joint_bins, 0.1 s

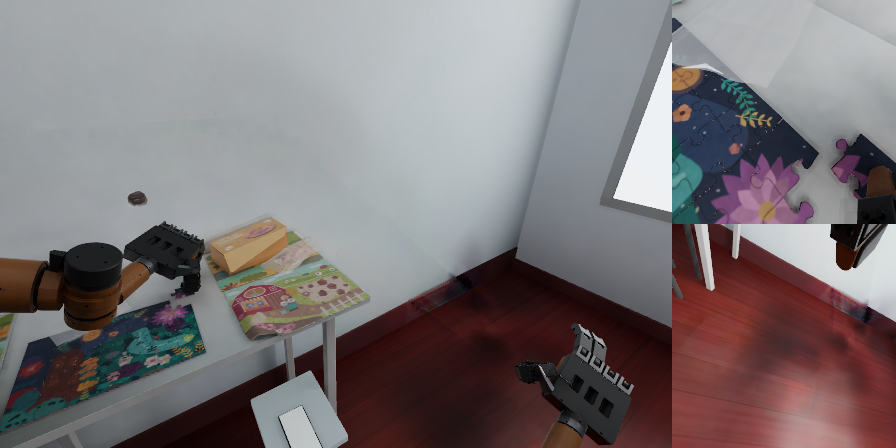R joints 115 -95 57 30 -83 -104 -27, 668 -516 -141, 69 14 -71, -17 99 3, 150, tips -94 -46 167, -184 -206 115, -161 -231 111, -37 -90 42, -19 -109 34. L joints -34 39 -143 104 -11 -63 95, 829 428 25, 15 21 -97, 87 45 23, 49, tips -97 76 148, -103 124 151, -79 143 150, -37 91 42, -18 109 35. Torso joints 299. Base. Camera 83 1 530, 91 1 -41, 1 -100 -1

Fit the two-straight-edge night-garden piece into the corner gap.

128 128 128 128 128 128 128 255 128 128 128 128 128 128 128 128 128 128 128 128 128 128 128 129 129 128 126 129 129 128 85 128 128 128 128 128 128 128 128 128 128 128 128 128 128 128 128 128 128 128
